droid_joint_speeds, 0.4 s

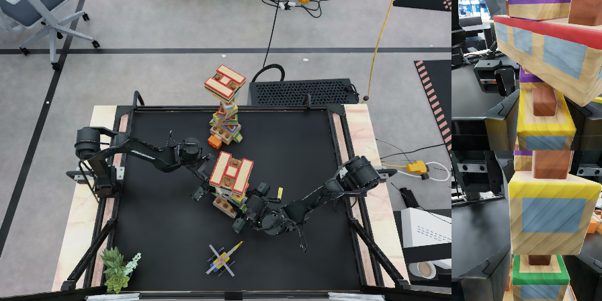R joints 27 116 49 45 60 19, -57 -10 93, 57 80 -19, 81 -58 1, 46. L joints 10 103 42 46 44 10, -46 9 142, -57 -80 -18, -82 58 0, 31. Camera -295 17 1010, 41 0 -91, 0 -100 0

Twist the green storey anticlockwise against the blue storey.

[-0.01, 0.01, 0.01, 0.00, -0.01, 0.01, 1.00, 0.00, 0.00, 0.00, 0.00, 0.00, 0.00, 1.00]
